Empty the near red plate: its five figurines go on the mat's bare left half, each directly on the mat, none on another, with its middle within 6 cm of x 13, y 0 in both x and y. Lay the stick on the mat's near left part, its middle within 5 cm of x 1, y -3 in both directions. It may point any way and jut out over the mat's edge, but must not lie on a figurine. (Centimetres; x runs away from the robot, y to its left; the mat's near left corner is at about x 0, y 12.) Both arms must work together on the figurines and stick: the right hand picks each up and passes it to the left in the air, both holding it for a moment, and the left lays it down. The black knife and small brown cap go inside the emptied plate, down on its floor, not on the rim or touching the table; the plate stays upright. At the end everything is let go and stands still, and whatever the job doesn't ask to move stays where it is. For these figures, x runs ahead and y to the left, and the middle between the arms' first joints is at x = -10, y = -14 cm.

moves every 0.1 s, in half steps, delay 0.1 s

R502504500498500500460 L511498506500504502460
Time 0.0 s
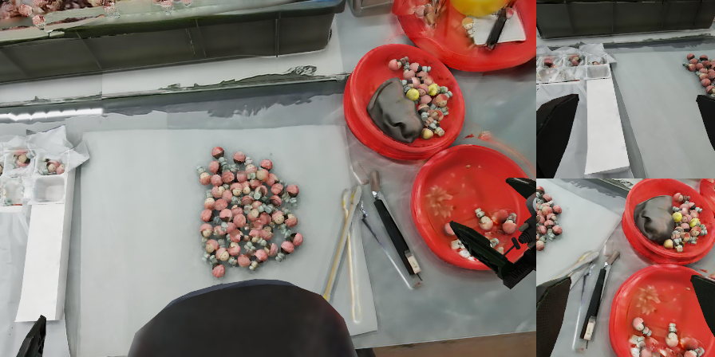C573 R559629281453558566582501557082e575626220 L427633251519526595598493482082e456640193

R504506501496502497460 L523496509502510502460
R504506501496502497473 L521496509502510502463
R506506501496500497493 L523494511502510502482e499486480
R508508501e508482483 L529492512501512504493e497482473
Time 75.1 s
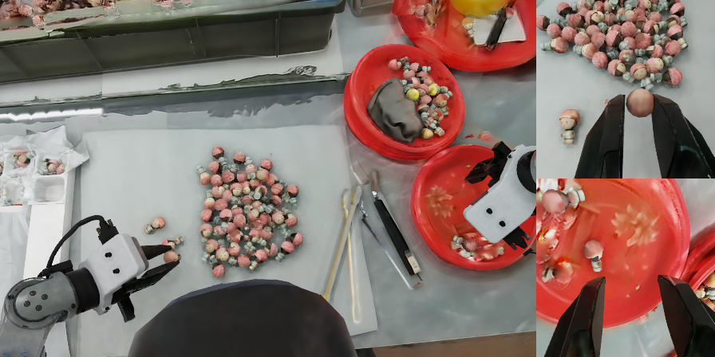C573 R572653292487599511430484569035e582600244 L468656270572558539547500412017e429623205

R523516495494494481500 L493524491
R519514496494494485500 L495522491
R517514494496496487500 L497520492
R513516494495498489500 L499516492
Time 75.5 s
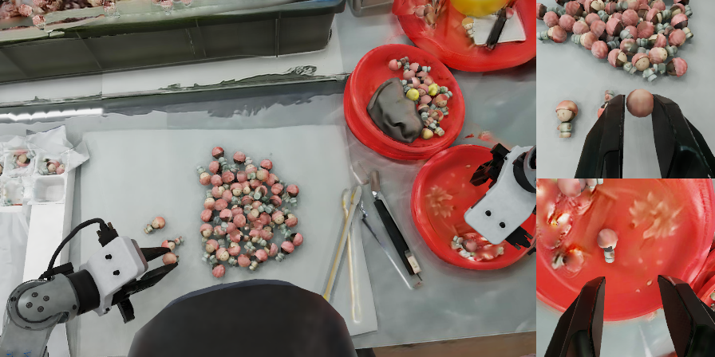C573 R575655292497600509426492567035e582600245 L467659269572558539548500412017e429624205

R511518493497498492500 L499514492
R509516495497498494500 L499512492
R508514499497498494500 L499512494
R506514499497498494500 L501512494
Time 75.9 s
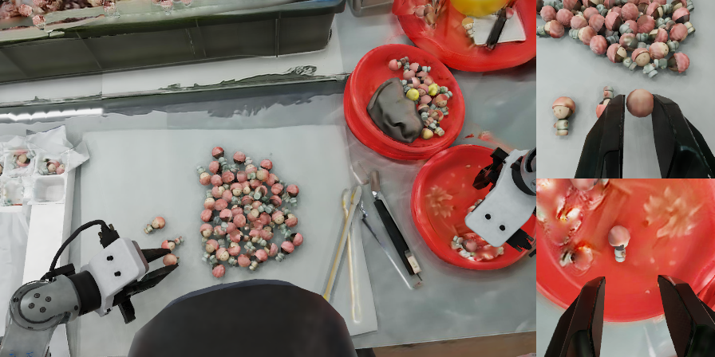C573 R577657291501600508425495566035e582601245 L467660269572558539548500412017e430625205

R506514497497498494500 L501512494
R509512495497498494500 L501510492
R506512497 L499510492
R504508497 L499508494
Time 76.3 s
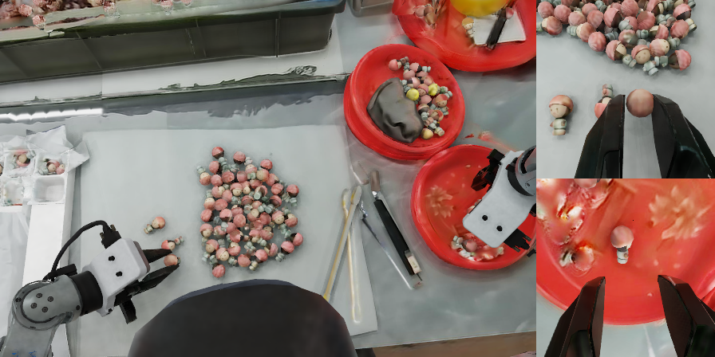C573 R577659291503600507424498565035e582602246 L467661269572558538547500412017e430625205

R503510496 L499510492
R502510498 L501510492
R503512496 L501508494
R503512496 L501510494
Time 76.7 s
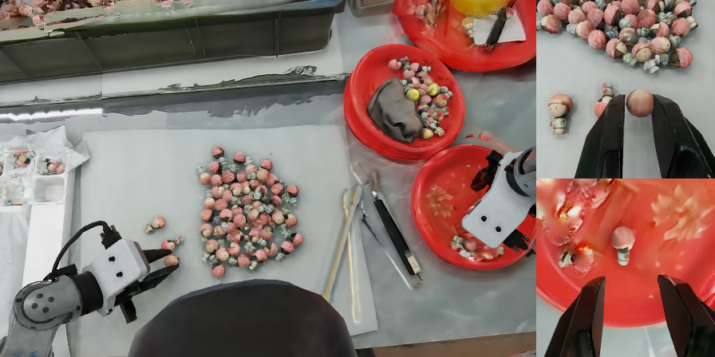C573 R578660291503600507424498565035e582603246 L467662269572558538547500412017e430625205

R502512498498498498500 L501508494
R503512496 L501508492
R503510496 L499506492
R503506496 L499506494
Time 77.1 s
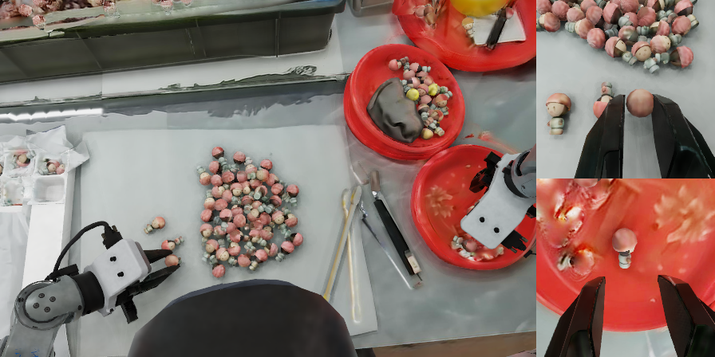C573 R578661291504600507424498565035e581603246 L467662269572558538547500412017e430626205

R501506496 L499506492
R501504496 L499506492
R501504496 L501506492
R503504496 L501506492
R503504496 L501506492
R501504496 L501504492
R501504496 L501504492
R500504498 L501504494
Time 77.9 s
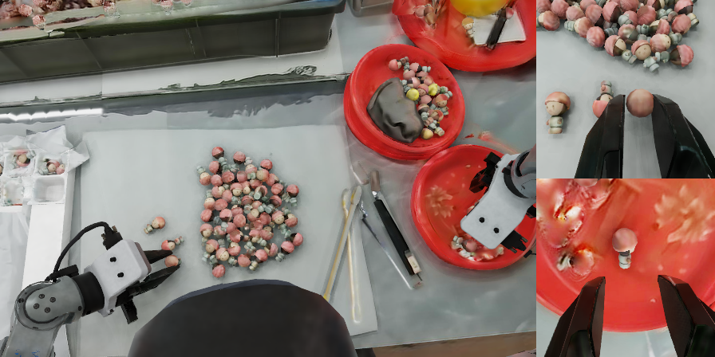C573 R578661291504600507424498564035e581603246 L467663269572558538547500412017e430626205

R503504496 L501504496
R503504496 L501504494
R501504496 L499502496
R503504496 L499502496
R503504496 L499502496
R503504496 L499502496
R503504496 L499502496
R503504496 L499502496
R503504496 L499502496
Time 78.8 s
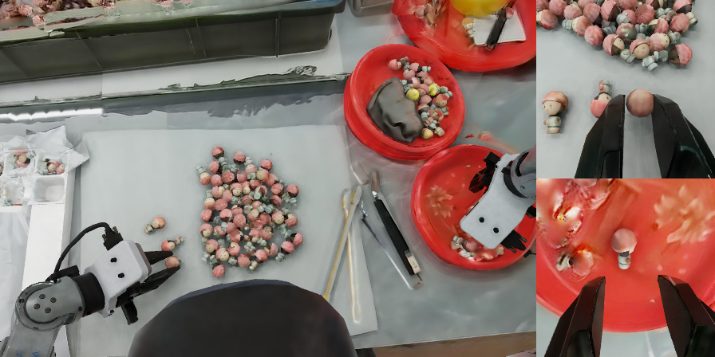C573 R578661291504600507424498564035e581604246 L467663269572559538547499412017e430626205

R501504496
R501504496
R500504498
R503504496
R502502498
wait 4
R500506498498502498491 L500500500500498500518
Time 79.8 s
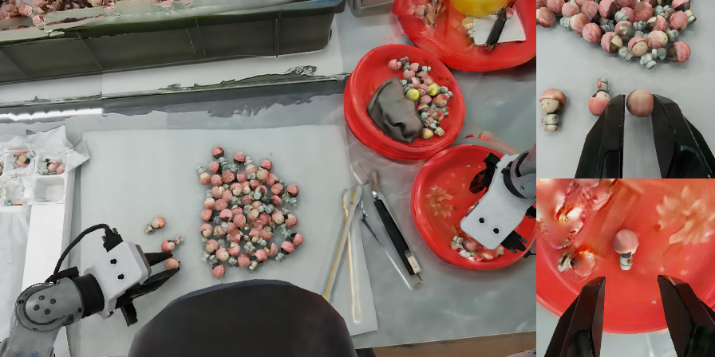C573 R578661291504600506423499564035e581604246 L467663268572559537547499412017e430625205

R502508498500504498491 L500500500500498500518
R502516498500508500494 L500500502500500500514
R504520497500510500500
R502526498500508500500
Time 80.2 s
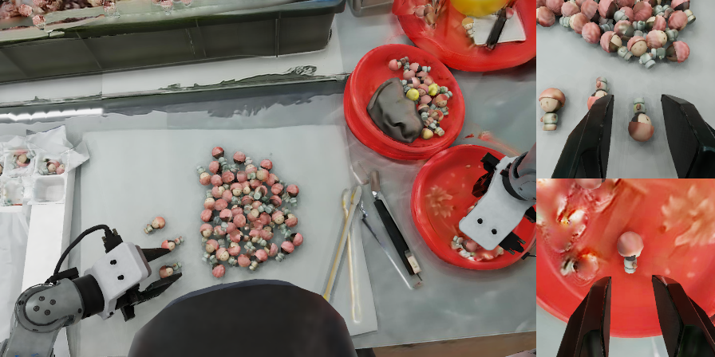C573 R578663291505600506425500566026e581605246 L467663268572559538547499412032e430625204

R504528497
R503528496
R502524500
R502518500
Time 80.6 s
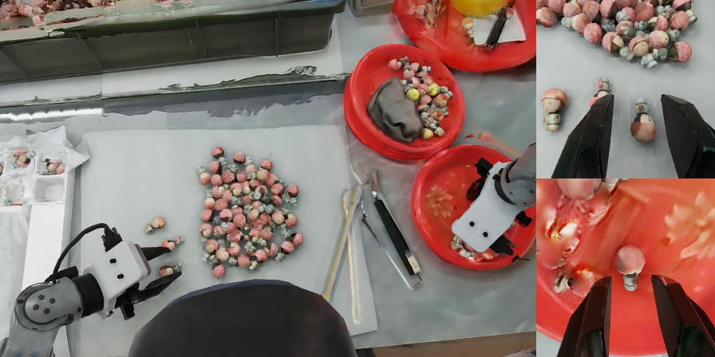C573 R578668290505600506427500568026e581607246 L466663268572559538547499412032e430625205

R502514500
R502508500
R500508498
R499508496
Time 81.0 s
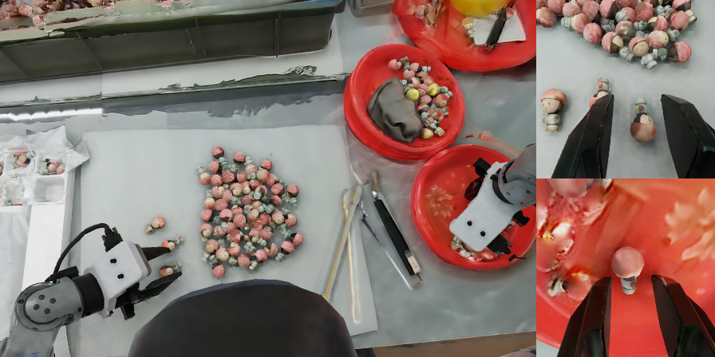C573 R578669291505600506427499568026e580608247 L467663268572559537547499412032e430625205

R499508496
R499508496498500502473
R499508496498500502473
R497508494498500502487
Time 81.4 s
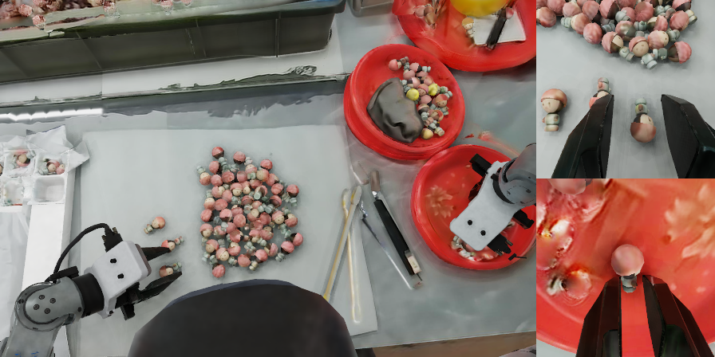C573 R578669291505600507427499568010e580608247 L467663268572559537547499412032e430625205

R499508492498500500494
R499508494498500500494
R501508492498500500494
R499496492 L502488500
R495486491498502502494 L504478501
R481466493499508508494 L519458509504504499500
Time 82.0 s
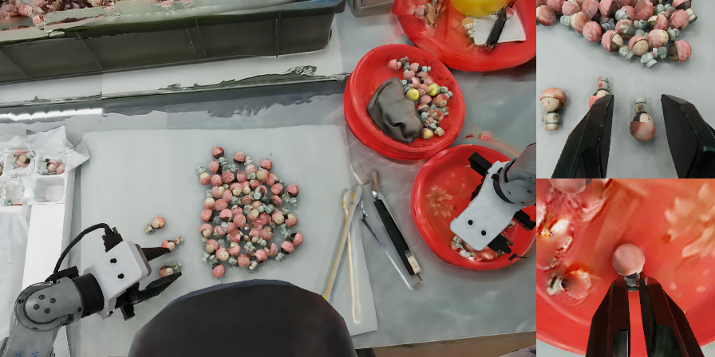C573 R579668291505600506427500568007e581608246 L467663268571560537547499412032e430625205

R464450501502514516494 L533446512506506497500
R445446505503520525494 L548444518509510495500
R431450505502522531494 L558450520509510495500
R425452504502524533494 L564456521509512493500
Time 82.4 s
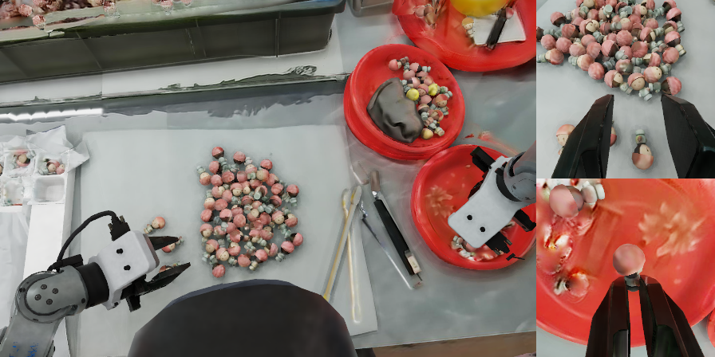C573 R573662290497600505433494574007e582604245 L472654272573557537543503410032e429624209

R425452504502524533494 L566460517509514493500
R425452504502524534494e505472495 L566460517509514495500
R425452504499522536494e503470496 L566462517507514495500
R425452502497522538494 L567464515507514495500
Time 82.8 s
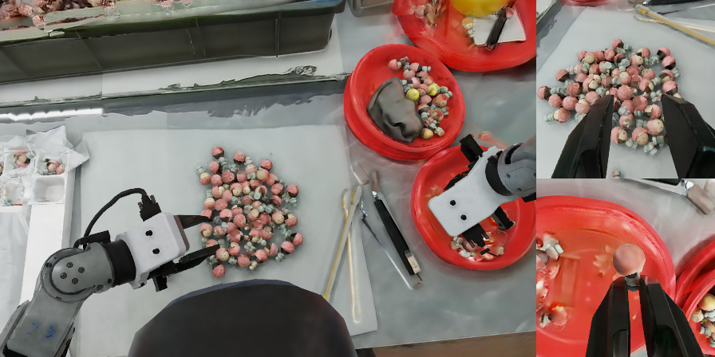C573 R561654290480598507446483582007e582602243 L483646276578552535536509407032e429627219

R423456500497520540494 L565464515505514495500
R425452500495518540494 L564464517506514497500
R425452502495516540494 L564464519506514497500
R425452500493516539494 L562466518506512497500
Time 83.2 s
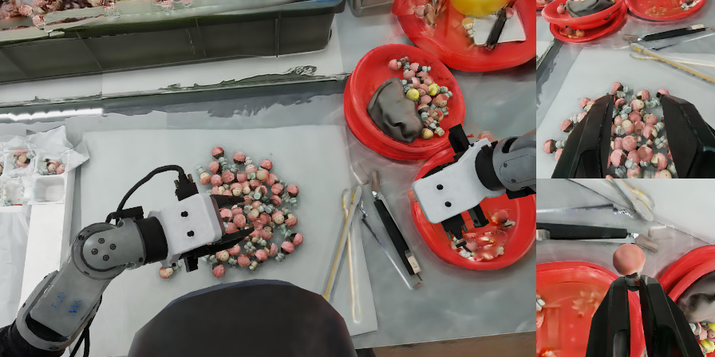C573 R548647290460591508461475589007e583600243 L495638280582547531528514405032e432628231

R425452500491514541494 L560466520506512497500
R425450500488514543494 L560464522508512497500
R425452500488512543494e496506512 L561462524509512495500
R430456497485512540494 L559464524508512497500
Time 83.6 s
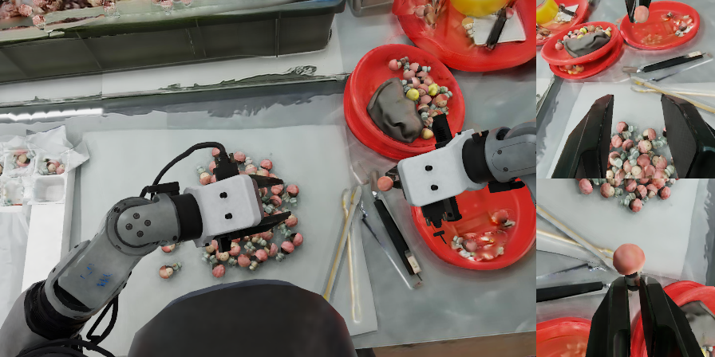C573 R536638291440580508475472593007e582601245 L506630284586543526520519404032e438628243

R432458497483510540494 L557464524508510497500
R448468497486508532494 L542474522508506499500
R462478497489506523494 L530480518506504499500
R480490495494504511494 L515488512
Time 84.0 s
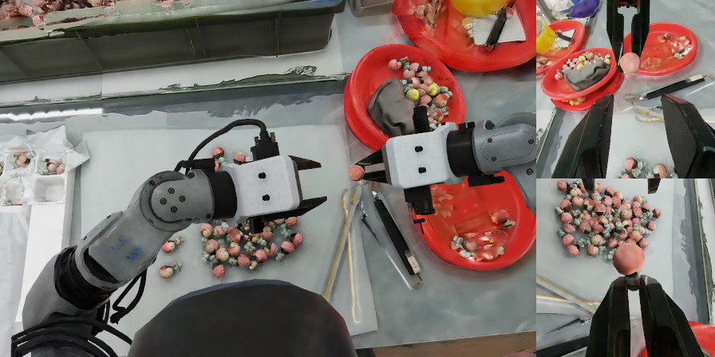C573 R525632291425566506486475596007e581603247 L515625287589541522514523404032e445626252

R488494498497502506494 L509490507
R494496497 L503492504
R496498499 L503492504
R496498499 L504490503
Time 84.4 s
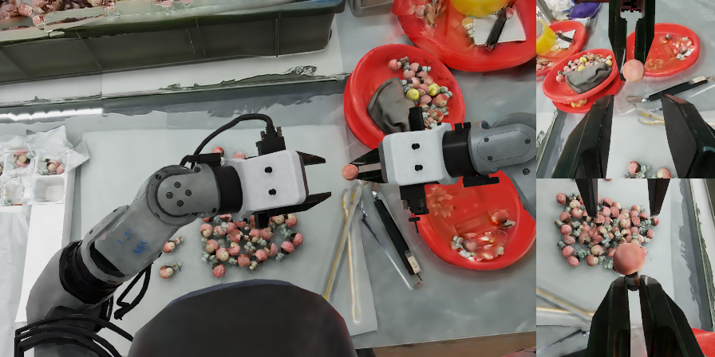C573 R524631291423564506488476596007e581603247 L516625288588541522513523404032e446625253

L504490503
L504490503
R498496500 L504490503
L504490503
R498496500 L504490503
